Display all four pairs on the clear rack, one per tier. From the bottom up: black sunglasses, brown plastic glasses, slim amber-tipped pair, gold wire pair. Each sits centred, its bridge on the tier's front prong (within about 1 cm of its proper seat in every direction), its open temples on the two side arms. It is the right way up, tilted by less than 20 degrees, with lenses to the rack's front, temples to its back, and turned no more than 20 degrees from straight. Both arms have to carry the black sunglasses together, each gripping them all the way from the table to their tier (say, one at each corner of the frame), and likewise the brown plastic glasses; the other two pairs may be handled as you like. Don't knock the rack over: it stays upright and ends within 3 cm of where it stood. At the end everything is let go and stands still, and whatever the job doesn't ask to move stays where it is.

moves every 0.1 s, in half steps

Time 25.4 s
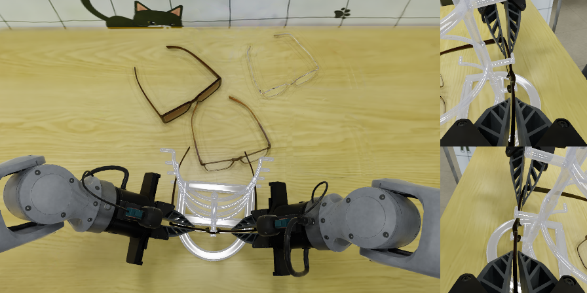C571 R504692279426568505499491600004e611605249 L487692280576565494484510402004e383608249

R501516511504500498497 L502518513
R501512511 L501514511502500499497
R500512504 L501512506
R499512503 L499514503
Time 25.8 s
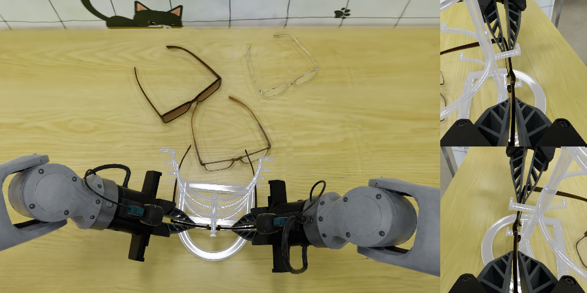C571 R504694280427568506499490599004e610606250 L488695282576564494484511402004e384610250

R501514502 L499514503
R501512502 L499514503
R501508502 L501508502
L501504502
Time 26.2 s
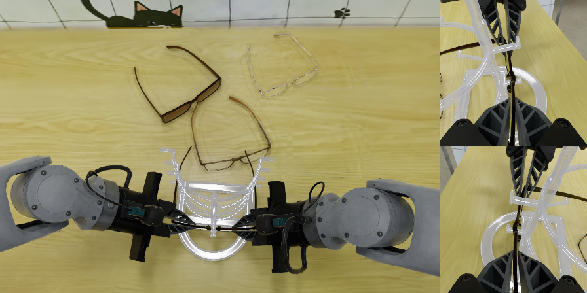C571 R504696280427568506499490599004e610607251 L488697282576564494483511402004e384611250

hold
hold
R499500503502500499514 L499502503502500499514
R500500500502500499510 L499502503502500499510
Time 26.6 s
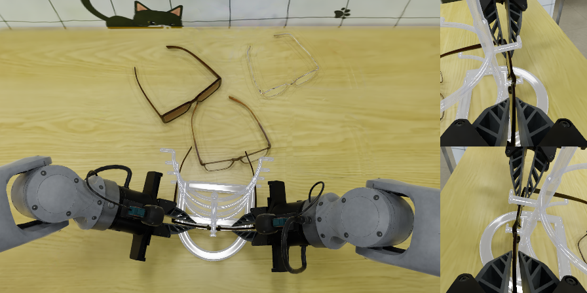C571 R504696281427568507499489599010e610607251 L488697282577564495484511402010e384611250

R500500500500500500507 L500502500500500500507
hold
hold
hold
R515490499 L487488500
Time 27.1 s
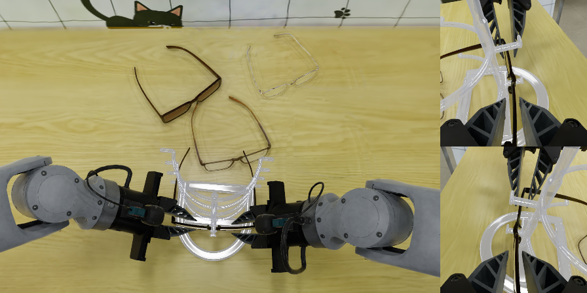C571 R505696280427568506499490599014e610606250 L487697282576564494483511402014e384610250

R527476496 L473476500
R534468501 L467470505
R536466505 L466470508500498500500
R544458512502496495508 L458470510497496499505
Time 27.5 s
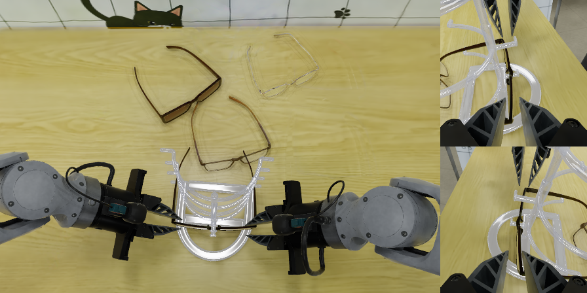C571 R511690279427568504498491600015e613601245 L481692282576564494484510402014e381606246

R553450517504494489508 L451468513499494498505
R539460521505496493505 L461478512
R538462528506494490506 L465484515498492496508
R543456533505488484505 L463486520496488495508
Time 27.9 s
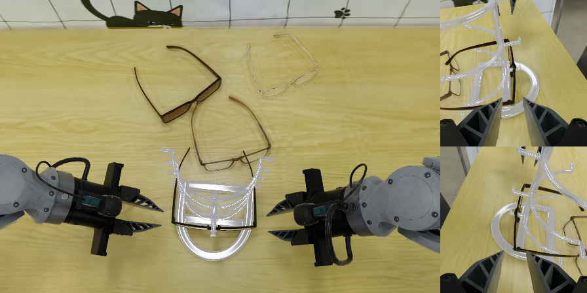C571 R520683281433574501491491599024e615596240 L473688284578562496489508401023e379602241

R548450543509488482500 L452492526496486497505
R534460559511486481500 L461496535496484497500
R522472572509484478500 L468502544497482499500
R510478566509486482500 L478502537499484498500
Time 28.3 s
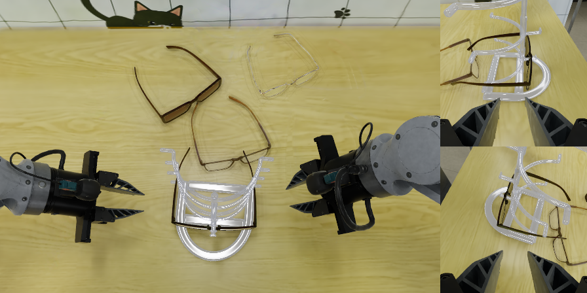C571 R527676292444583498480489597025e614595243 L466688291579561503500505400026e379600240

R495490567508486485500 L490504538500486500500
R486504571507486483500 L497510544500486500500
R478506569508486485500e467528574 L501510544500486500500
R472508565507486488500e461530570 L505510542498486501500
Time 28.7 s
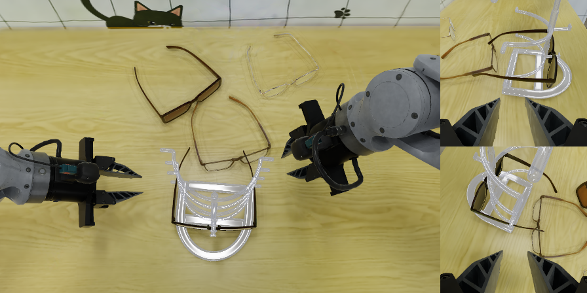C571 R525677305454589497470488595025e609598256 L465689299578561511511504401026e379602242

R466516563503486487500 L509510545498486501500
R468516558503488487500 L509508540500488500500
R463512561505488488500 L509508540501488502500
R463516561506488486500 L508508543501486502500
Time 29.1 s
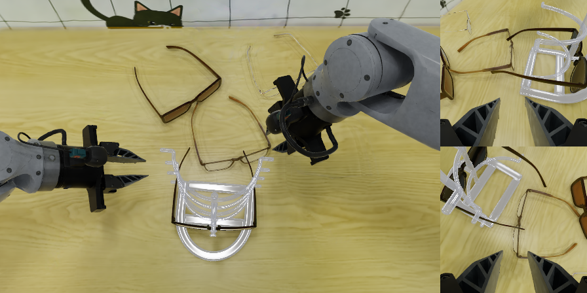C571 R519681316463593495461489592025e600601270 L467692307576562518520504402026e381604245

R457518563506486486500 L509506547500486500500
R454516560505486484500 L507506546498486501500
R454516560505486484500 L508506547498486501500
R451514560507484483500 L506504548500486500500e510522511
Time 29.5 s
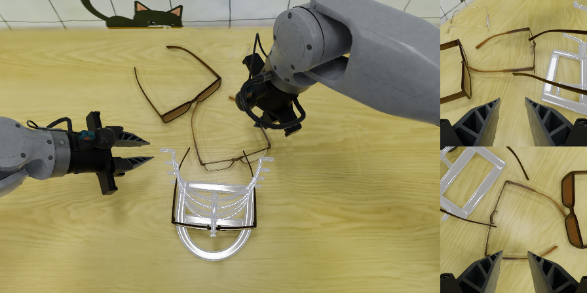C571 R512684328474596496452491587025e586602283 L468693316574563525530503405026e383607249

R469508537505490488500 L504500531500490500500e506516504
R464506536504490489500e442510531 L504502527500488500500
R462512550505488484500e422510536 L505504538498486501500
R445514556507486483500 L507504546498484501500
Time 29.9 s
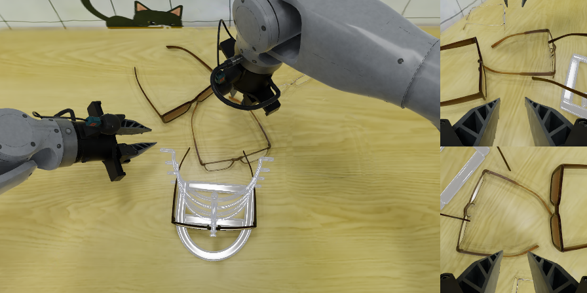C571 R506687337484599497445493583025e573603290 L468694323570564531539502408026e384610250

R462508532504490489500 L504500531500490500500
R469506528505492491500 L503500525500492500500
R475508535505492488500 L503502530500490500500
R468508534504490489500 L506502530500490500500
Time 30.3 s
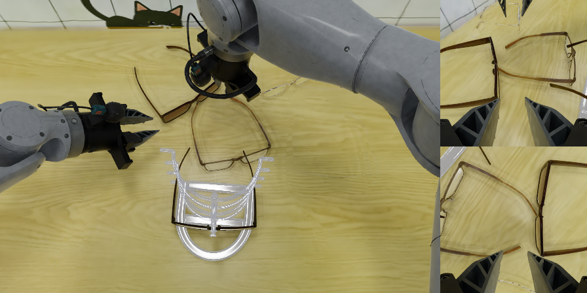C571 R500689343491600499440496580025e560603294 L469695329568564536545501411026e386612252

R471506528503492492500 L505502524500492500500
R482504522504494494500 L503500519
R486504516504496494500 L503500514500496500500
R489504514502496495500 L503500514
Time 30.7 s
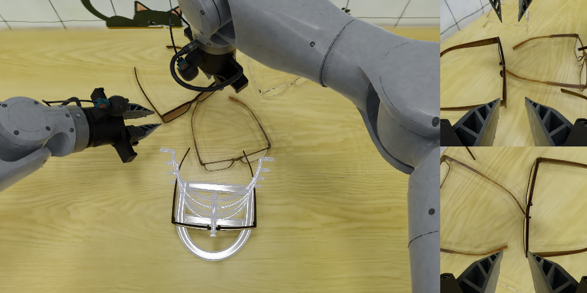C571 R496690347496600500437497577025e552604295 L469696332567564538549501413026e387613254

R488502512 L504498513500496500500
R491504513503498496500 L502498513
R492504511 L503498512500496500500
R491504509503496496500e472492502 L502500513
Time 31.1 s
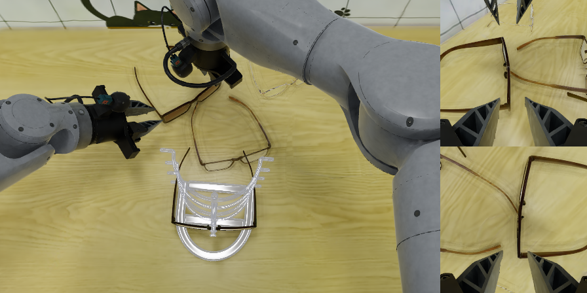C571 R494691350498600501435498576025e547604295 L470696333565565539551501414026e387614255

R494504510e475490503 L503498510
R495498507 L501498506
R495498504 L502496504
L502496504
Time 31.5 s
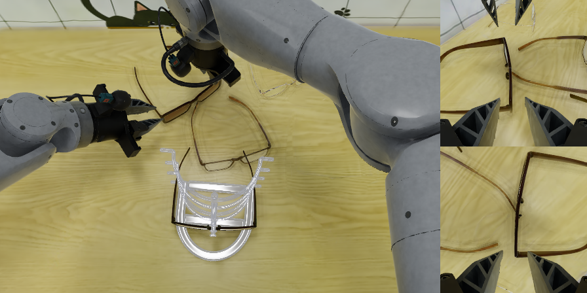C571 R494691351499600502435498576025e545603296 L470697334565565539551501414026e388614255

L502496504
hold
hold
hold
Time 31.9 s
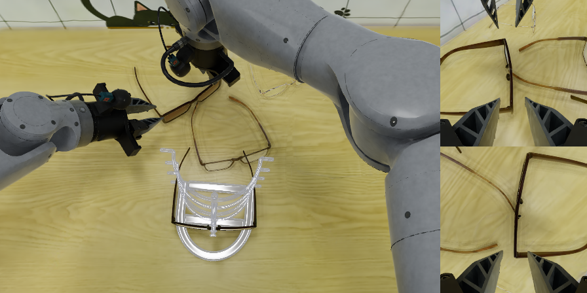C571 R494691351499600502435498576025e544603296 L470696334565565539551501414026e388614256

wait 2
R500520500 L513514509500498500500
R501538502 L523524515
R502540499499498498500 L523524511
R502534499 L518522509
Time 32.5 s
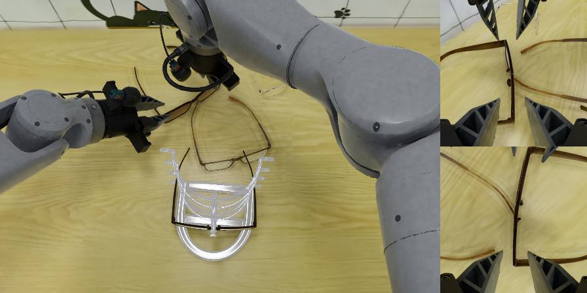C571 R493697351498600502434497575025e542606295 L474699337565564540552501415026e391617258

R500530500 L515520508
R502528499 L516518505
R502522499 L512516505
R503516501 L508512503
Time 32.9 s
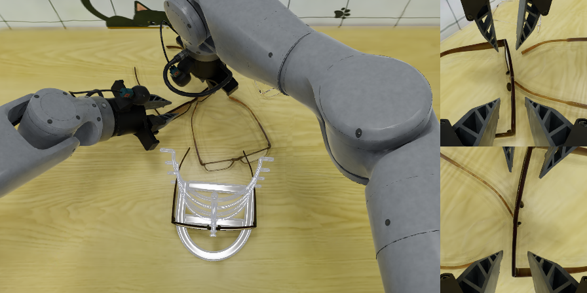C571 R493701351498600502434498575025e539608294 L477702339565565540552501415026e394619261

R503514501 L505512502
R504514500 L508512503
R504516500 L508512503
R504518500 L508512503
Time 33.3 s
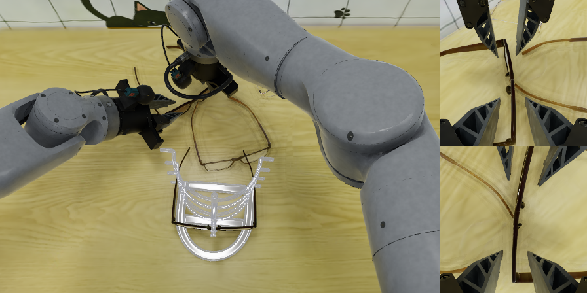C571 R493703351498600502434497575025e538610294 L478703340565564540552501415026e395620262

R503514501 L505510502
R503506501501498497491 L502506499500498500490
R503502501502498499491 L499504498500498500490
R503502501500500500494 L500504496500500500494
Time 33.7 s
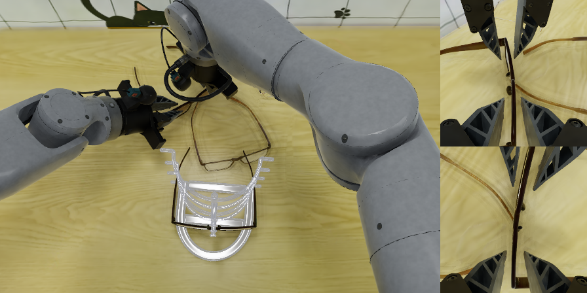C571 R493705351498600502434497575018e537610293 L479704340565565541553501415017e396621262

R505502502
hold
hold
R499500498500498500483 L499502498500500500484
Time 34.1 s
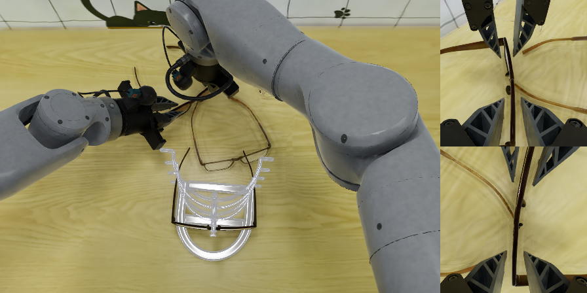C571 R494705351498600502434498575012e537611293 L479704340565564541552501415011e396621262

R499500498500500500483 L499500498500500500484
R502500499500500500494 L500500500500500500495
hold
hold
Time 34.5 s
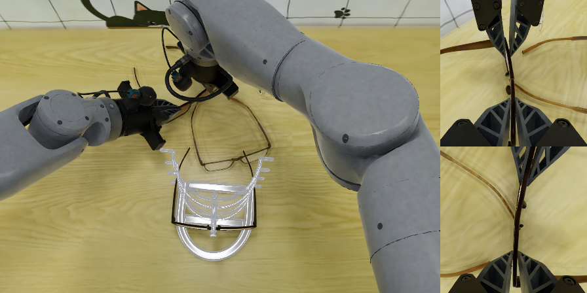C571 R493705351498600502434498575004e538610293 L479704340565564541552501415004e395621262

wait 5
R500486500 L500486500
R499474498 L499474498
R500450491496504502497 L497448495498504501497
R502434486491508504497 L497432490496508500497
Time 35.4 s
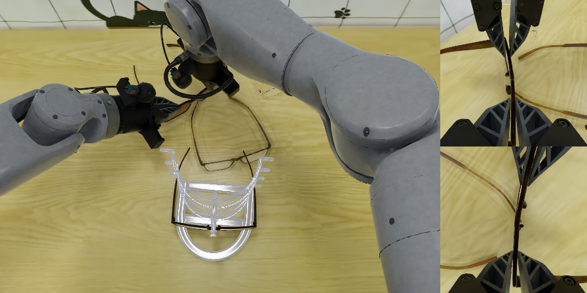C571 R494699349499600500435499576004e542607295 L479698339566565538551499414004e393618261

R504412476487514511497 L499410485494514501497
R507402465482518513497 L501398475491516500497
R511396459479520517497 L506394471493518499497
R512398456478522520497 L507396470493520499497
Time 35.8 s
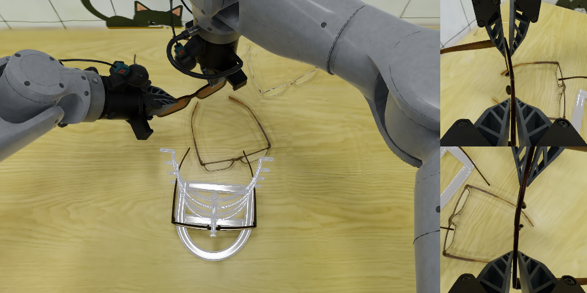C571 R496681341489599487445505583005e555599295 L480679332569568525539493408004e389609260

R515400453478520520497 L510400466492518497497
R516400450477520522497 L512400465492518497497
R517404447477520522497 L512404461491518495497
R517404445477520522497e575460476 L514406460491516495497e492484493
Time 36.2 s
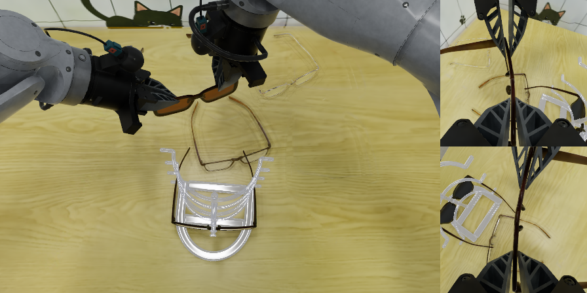C571 R499662330473593474457513589005e570594292 L482660324573568509527484405004e386603259

R516406441477520522497e573458471 L514408455489514496497e492486493
R519406439478520520497 L516408452490514494497
R517412436477518520497 L515414448490514494497
R517414434477518520497 L516418446488514495497
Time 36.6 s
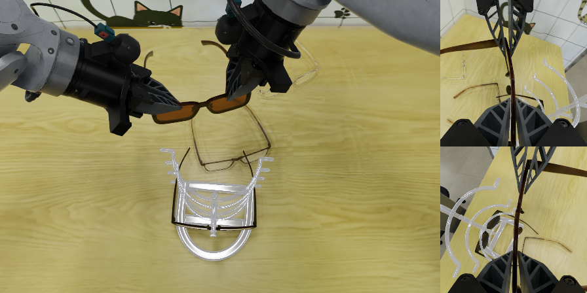C571 R502644317456582464467522592005e585589285 L485643313576565496516474405004e385600258

R516420428477518520497e569482450 L517424438486512494497
R516424423477518520497e570482443 L517428434486512494497
R516438428479516517497 L514442437488510493497
R512450434482514513497 L514456442490508494497
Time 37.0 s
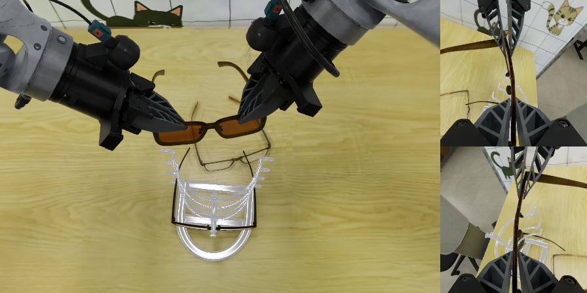C571 R505631303442570459476533591005e597587275 L488631300578560483508464407004e384597257

R510460439482514513497 L511464446491506495497
R509464436482512513497 L510468444488506495497
R509466431481512511497 L509470440487508495497
R509470431481512511497 L508472438487508495497
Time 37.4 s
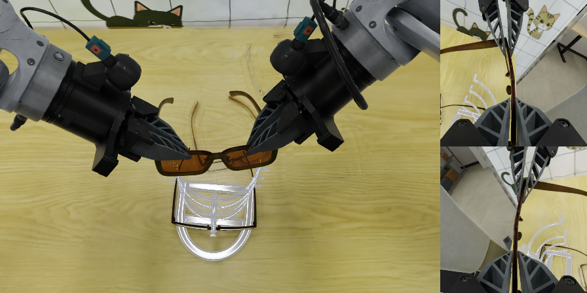C571 R507625290433560456481543588005e605589265 L490625288579556474502455411004e382596254

R505476437484510508497 L506478444489506496497
R503482447487508504497 L506486453489504496497e491484482
R503486456488506503497 L503490461492502497497e492482484
R500488464491504504497 L502490468495502498497
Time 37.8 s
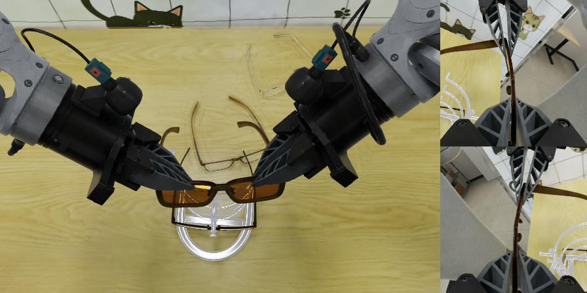C571 R508622281429554455485550585004e610589256 L491622279579552468499448414004e381594251

R500490473493504504497 L500492478495502498497
R500494478495502503497 L500496482
R499494480495502503497e506488486 L501496484497502499497
R498494483494502501497e505488488 L499498485496502500497
